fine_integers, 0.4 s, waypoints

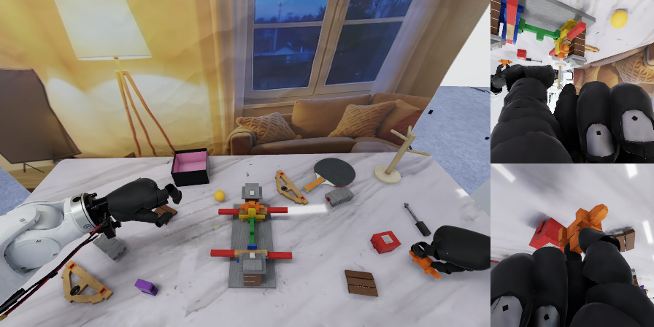R 369 -441 86, -12 23 -96, -91 -42 1, 10, tips -49 -120 188, -39 -136 194, -50 -116 104, -25 -109 113, -14 -106 107. L 452 168 198, -3 -76 -65, 86 -36 38, 20, tips -18 123 206, -7 139 204, -23 116 122, -2 109 119, 11 106 112. Camera 164 -9 619, 72 1 -69, 0 -100 -2
36898,-44128,8632,-25198,16074,3458,993,-4920,-11957,18761,-3884,-13618,19355,-4973,-11576,10361,-2546,-10875,11271,-1411,-10647,10731,45161,16801,19784,20486,11355,-5644,2042,-1847,12336,20623,-673,13925,20444,-2328,11611,12161,-244,10938,11923,1129,10620,11159

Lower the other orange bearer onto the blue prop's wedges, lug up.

38603,-28709,13038,-28456,10529,3978,0,-4982,-11877,18802,-3885,-13620,19357,-4977,-11580,10359,-2546,-10875,11270,-1407,-10644,10738,45145,16782,19781,20486,11361,-5636,2245,-1782,12354,20604,-647,13849,20390,-2328,11611,12160,-244,10938,11923,1121,10627,11148
